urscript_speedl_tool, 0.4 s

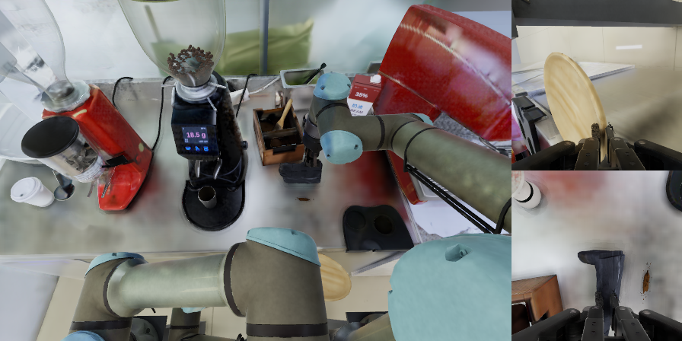R 166 668 425, 0 100 0, 1 0 -100, 9. L 79 805 112, 77 59 25, -62 78 7, 8. Camera 784, -1 86 51, 100 1 0

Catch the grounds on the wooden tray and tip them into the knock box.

speedl(in_tool([0.000, 0.000, 0.000, 0.00, 0.00, 0.00]), a=5) # right
rq_move(255) # right
speedl(in_tool([0.000, 0.000, 0.000, 0.00, 0.00, 0.00]), a=5) # left
rq_move(254) # left
